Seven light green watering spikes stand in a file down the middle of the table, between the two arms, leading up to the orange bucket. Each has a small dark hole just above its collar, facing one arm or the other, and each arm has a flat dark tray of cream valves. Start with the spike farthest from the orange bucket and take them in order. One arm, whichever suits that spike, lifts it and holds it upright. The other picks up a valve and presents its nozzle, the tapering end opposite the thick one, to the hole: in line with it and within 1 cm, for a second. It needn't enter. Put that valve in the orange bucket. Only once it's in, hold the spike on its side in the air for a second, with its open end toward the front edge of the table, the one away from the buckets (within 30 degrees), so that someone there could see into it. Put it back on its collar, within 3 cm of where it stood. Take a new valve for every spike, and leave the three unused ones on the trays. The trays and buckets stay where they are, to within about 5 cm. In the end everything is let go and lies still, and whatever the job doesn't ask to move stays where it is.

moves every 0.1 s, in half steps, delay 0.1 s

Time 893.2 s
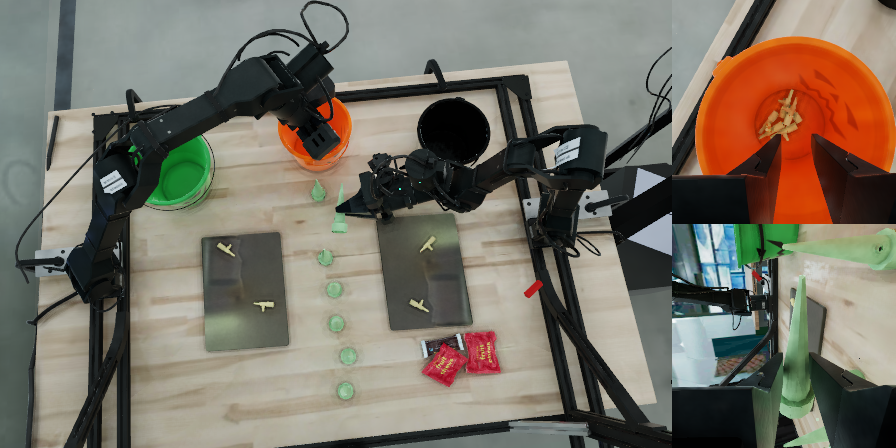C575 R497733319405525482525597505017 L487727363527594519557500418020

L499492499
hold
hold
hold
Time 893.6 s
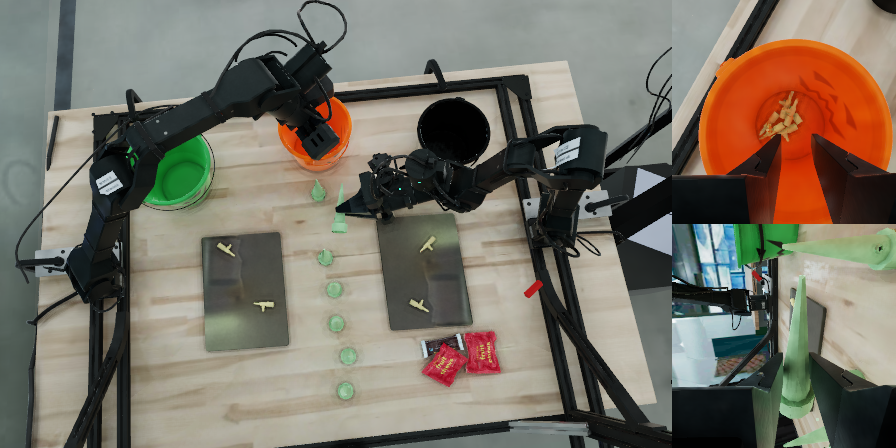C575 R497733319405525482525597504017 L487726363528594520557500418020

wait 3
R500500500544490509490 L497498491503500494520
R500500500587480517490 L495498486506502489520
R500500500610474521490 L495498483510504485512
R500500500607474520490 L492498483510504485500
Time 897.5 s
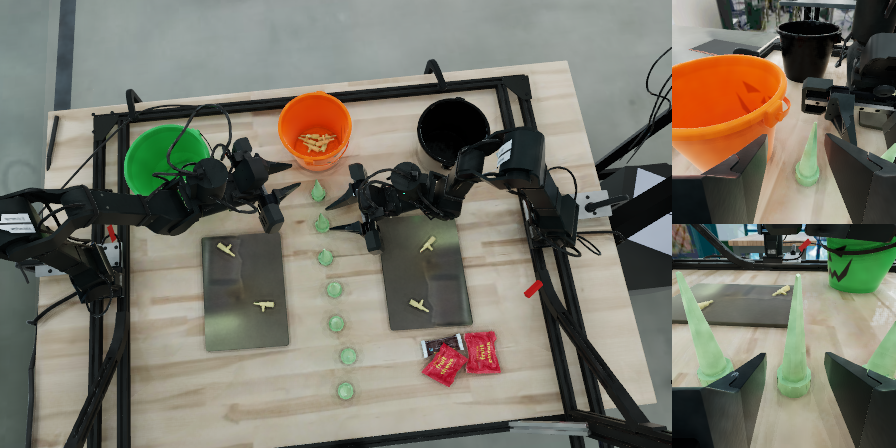C575 R494748319405525479479501598040 L479730337585536539542501409039

R528500498510498488491 L503520494
R528504498518494475491 L502518496502502496500
R528506498521492472494 L503518494
R531508495518492472500 L503520494503500497500
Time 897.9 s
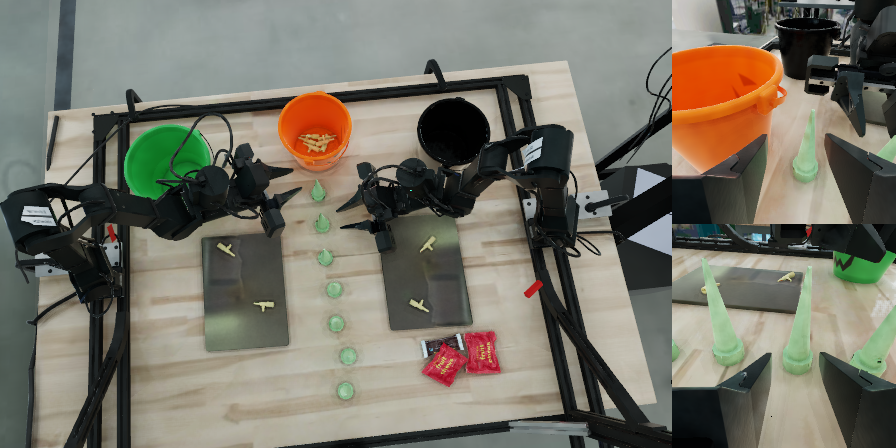C575 R500748318410539479474494596032 L479734336586533539541500409039

R530502497515490478500 L503520494
R530504497513490479500 L502520496501500499500
R517502498507494488500 L503512497
R516502496506494489500 L503510497500502497500
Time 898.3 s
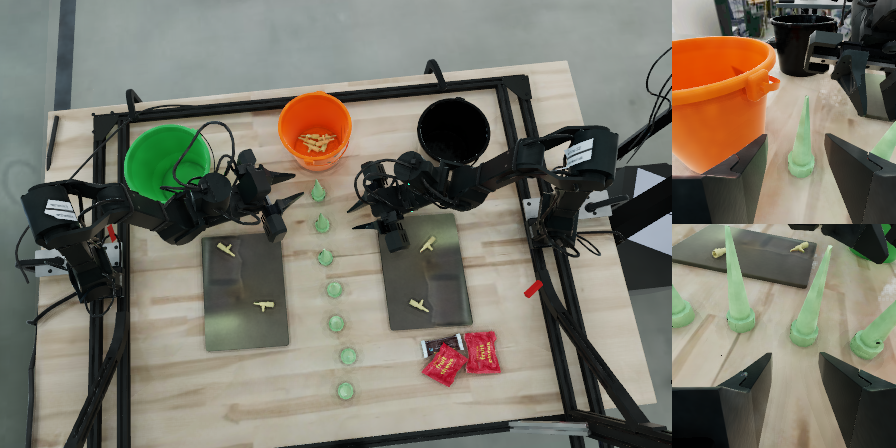C575 R506748318418553478467489594032 L480737335586532539541501409039

R517500498507492488500 L502512496
R520502498507492488500 L500514497
R517502498507494488500 L500512497501500499500
R517502498506494489500 L500512497
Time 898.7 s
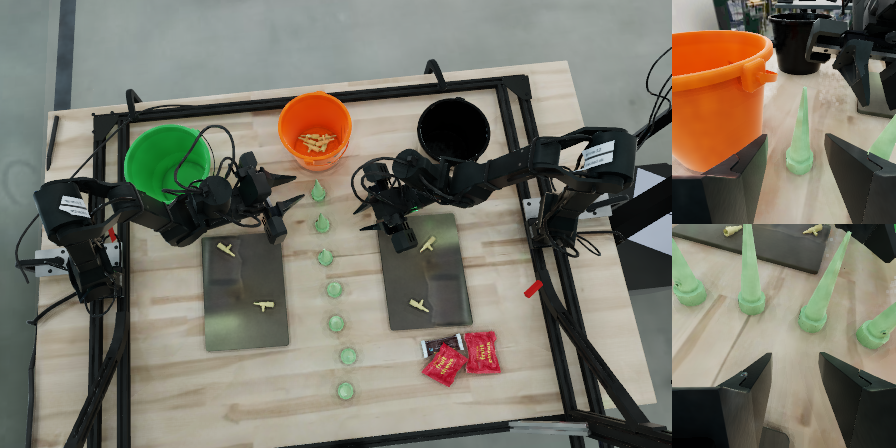C575 R509748317423560476462488592032 L480740334587531539540501408039

R514500498506494489500 L500510497501500499500
R513502499505494490500 L501508499
R510500499504494493500 L501508499500500497500
R511502498504494493500 L501508499
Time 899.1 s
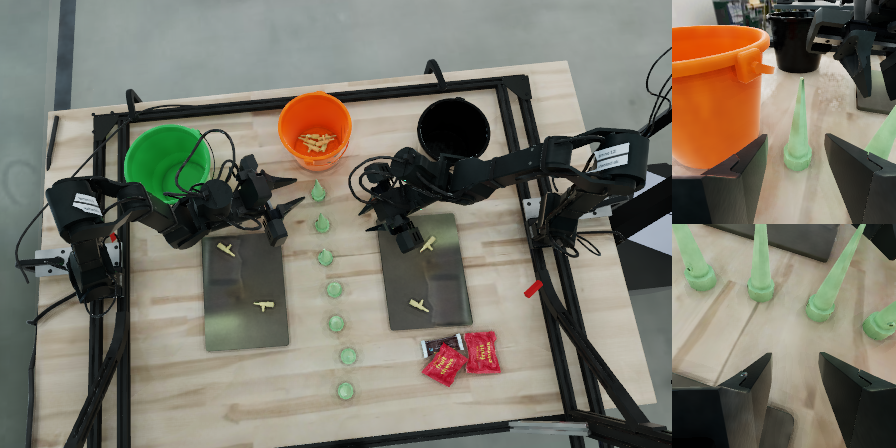C575 R512749317429566475458488590032 L480741334587529539540501408039

R510500499504494493500 L503506497
R510500499502494493500 L501506499
R510500499502496493500 L501506499
R509500497503496494500 L501506499501500499500
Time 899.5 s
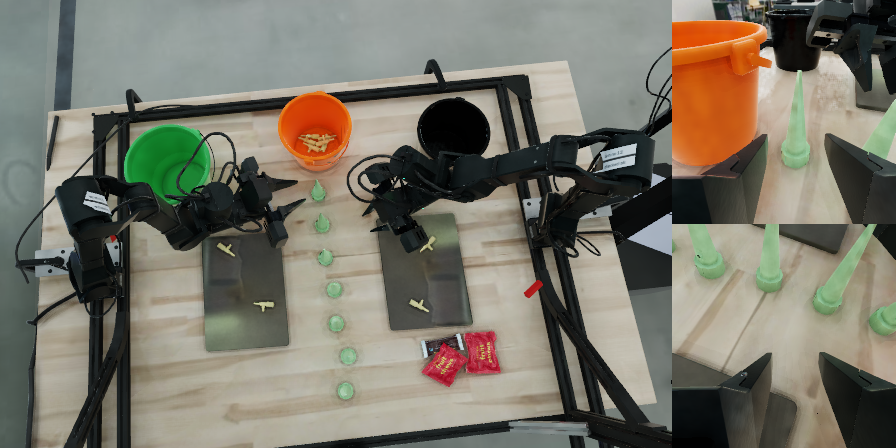C575 R515749317433569474454488588032 L480743333588529539540501408039

R510502499503496494500 L501506499
R508500500502494496500 L501506499
R509500497500494494500 L501506499501500499500
R510500499502496493500 L501506499
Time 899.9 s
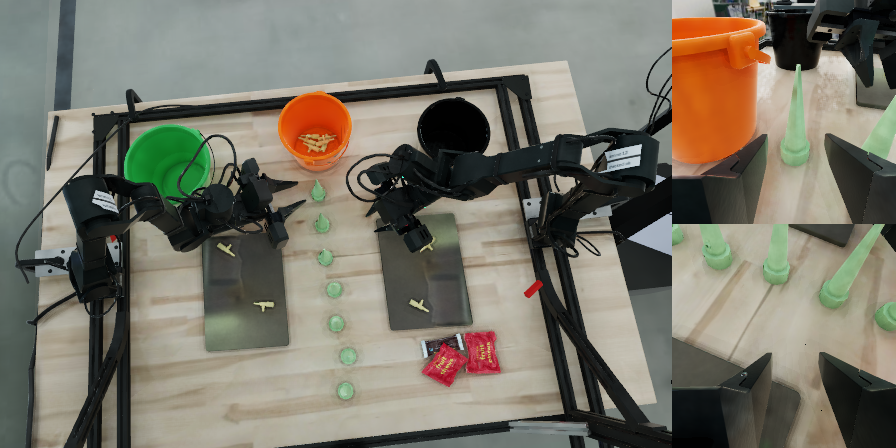C575 R516749316436572473451489586032 L480744333588528539540501408039

R510500499503496494500 L501506499
R510502499502494493500 L500506497
R506500497502496496500 L500504500
hold
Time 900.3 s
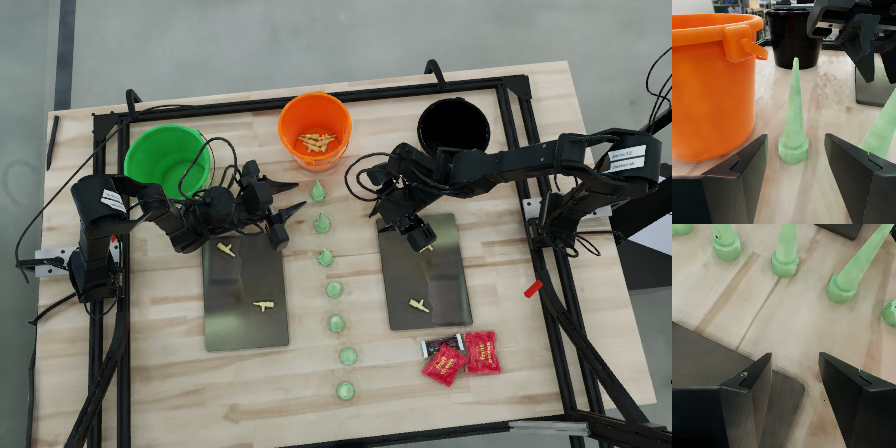C575 R518749316440575472447490584032 L481745332588527539540501408039

hold
hold
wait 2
R508500500500498497500
R534502501502494493500
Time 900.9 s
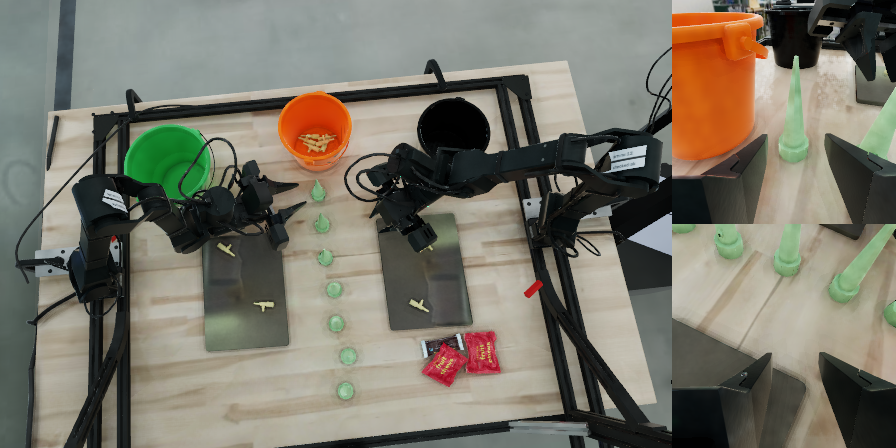C575 R519749316441576472447490584032 L480745332588528539540501408039

R564504498503490486500
R589506493505484482500
R602506486505482479500
R607504482501482480500
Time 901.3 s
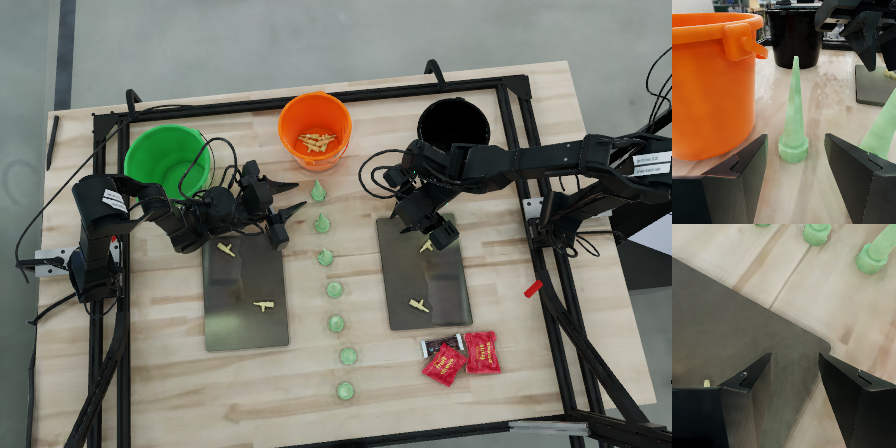C575 R535749315452582469439494579032 L480745332588528539540501408039

R600504481499482482500
R581502481498484486500
R550502486500488492500
R521500494
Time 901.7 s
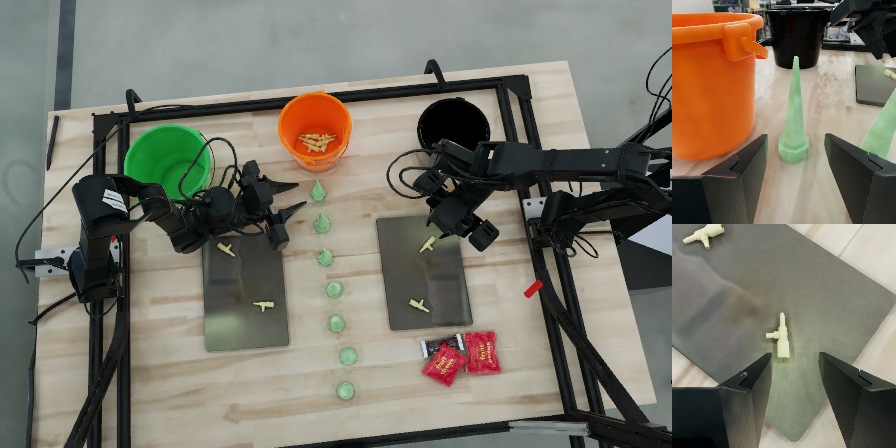C575 R551749312465586463430502571032 L481745332588527539540501408039

R504500499
hold
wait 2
R496504498 L508502503
R494510497 L517504509500500497500
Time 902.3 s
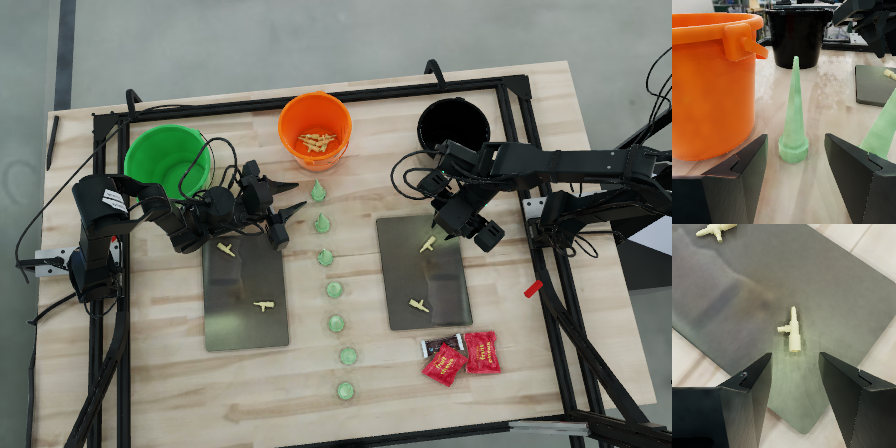C575 R552749312465586464430501571032 L481745333588527539540501408039

R493516496 L521506508
R495516494 L520506509
R495516494 L521506511
R495514494 L521506511
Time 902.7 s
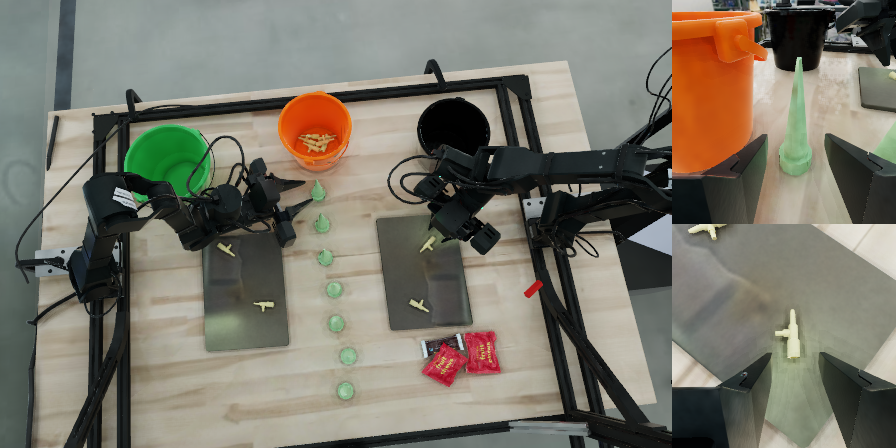C575 R550752311465586464430501571032 L485746335588526539540501408039

R493514496 L521506508
R495516494 L521506508
R495514494 L517504506
R495512494 L512504507
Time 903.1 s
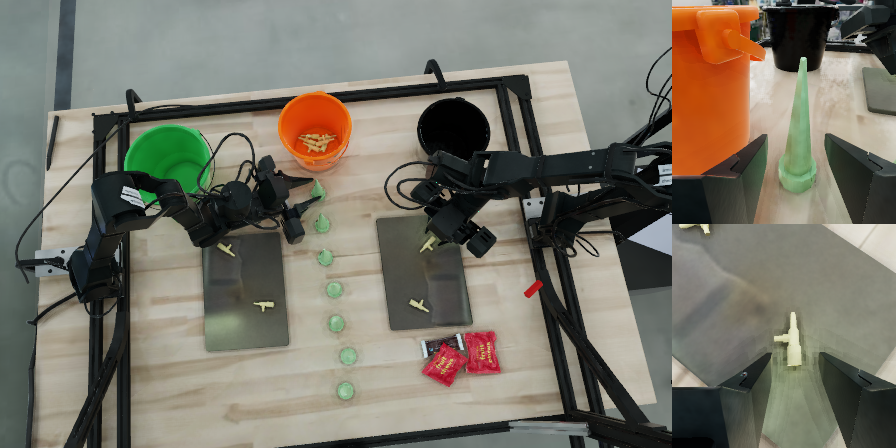C575 R549755310465586464430501571032 L489747336588526539540501408039

R499508496500500500469 L507504504500500500461
R500506497500500500469 L504500502500500500461
R500502500500500500481 L501500499500500500474
R500502500500500500493 L500500500500500500483
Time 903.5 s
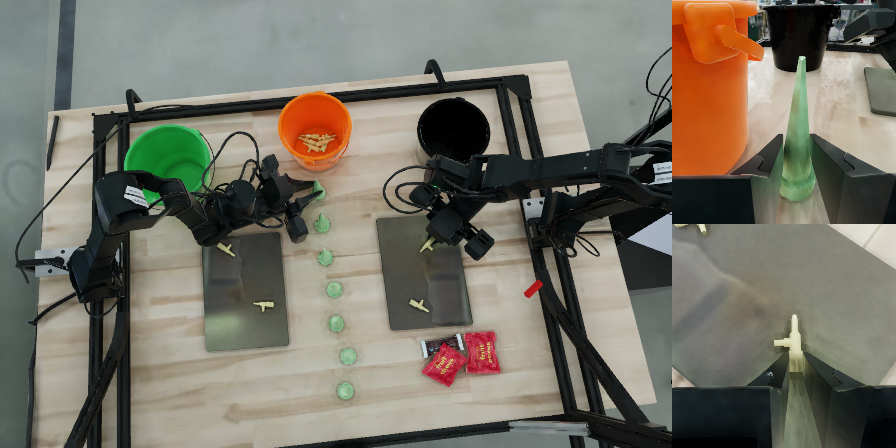C575 R549756309464586464430501571009 L490748337588527539540501408017

R501502501500500500493 L500500500500500500483
R501500499500500500493 L500502500499500501484
R500490500 L497492494
R499478501 L495480489
